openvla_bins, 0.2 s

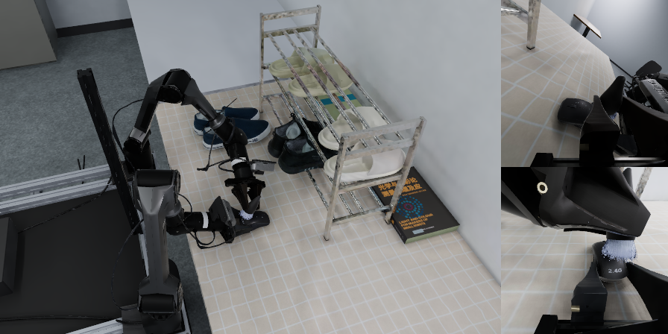R -19 169 1252, 87 8 49, 31 68 -66, 51. L 2 114 1214, 22 90 -37, -76 -8 -64, 35. Camera 1037, 0 -69 -72

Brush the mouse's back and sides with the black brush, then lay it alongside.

128 128 128 128 128 128 27 128 128 128 127 129 129 0
